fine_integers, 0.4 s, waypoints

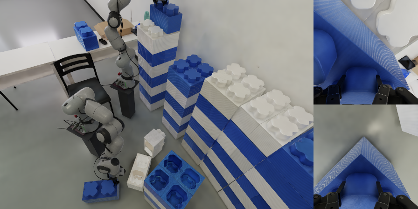R 344 -548 182, -5 -26 -96, 98 -19 0, 55. L 127 725 1252, -9 39 -92, -97 -25 -1, 54. Camera 830 -780 1866, -26 58 -77, 89 46 5
34442,-54793,18186,22829,18771,-3076,5457,12739,72543,125190,-22486,17390,4607,5417

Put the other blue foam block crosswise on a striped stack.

34875,-53446,31186,23961,17529,-2712,1562,12562,72451,123590,-22492,17333,4623,1488
